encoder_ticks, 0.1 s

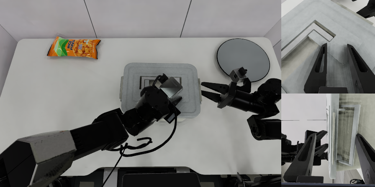R joints 2 102 -26 -65 66 79, 314 -177 146, 37 92 -8, -1 -9 -100, 58. L joints -60 109 -73 -8 8 -4, 284 -82 161, 57 -68 -46, -77 -64 0, 31. Camera 77 27 673, 38 0 -92, 0 -100 0
2066,3203,1754,1303,2802,2948,58,1366,3286,1212,1959,2143,2008,31

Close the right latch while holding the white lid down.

2052,3195,1746,1313,2816,2941,56,1362,3291,1217,1969,2145,2005,30
